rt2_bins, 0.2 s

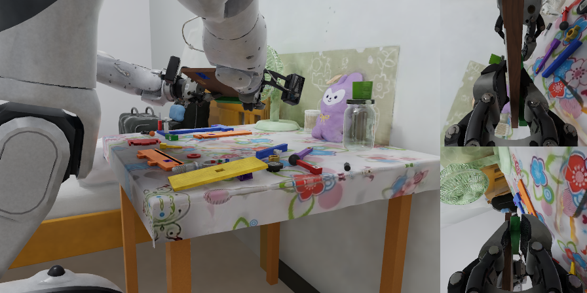R 452 -12 139, 60 69 -41, -38 -21 -90, 12. L 377 62 166, 48 -88 0, -37 -20 -91, 11. Camera -22 -813 207, 41 89 -20, 91 -42 0

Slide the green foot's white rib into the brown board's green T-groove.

0 126 131 128 128 128 128 255 128 128 128 128 128 128 255
